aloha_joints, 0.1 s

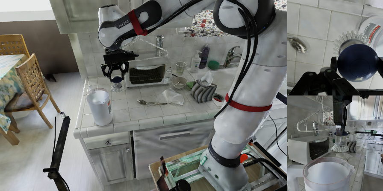R joints 20 6 16 -112 -2 120 35, 475 343 483, 0 1 -100, -4 100 1, 58. Camera -216 437 925, 73 -26 -63, -34 -94 0
[0.349, 0.105, 0.283, -1.957, -0.038, 2.088, 0.608, 0.69]

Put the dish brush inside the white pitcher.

[0.398, 0.227, 0.302, -1.747, -0.075, 1.982, 0.712, 0.22]
